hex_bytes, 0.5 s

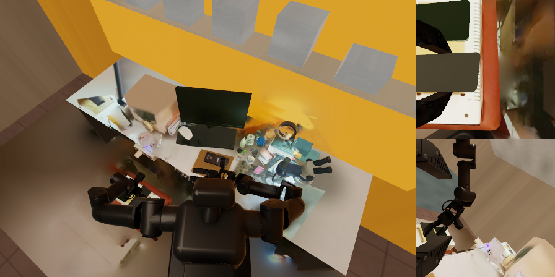R -129 1199 511, -99 -1 13, 9 71 70, 108. L -492 1526 476, 0 100 1, 85 0 -53, 78. Camera 1334, -1 85 53, 100 1 0

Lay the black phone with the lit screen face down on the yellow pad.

8008008008008008000078057FD895800800800713
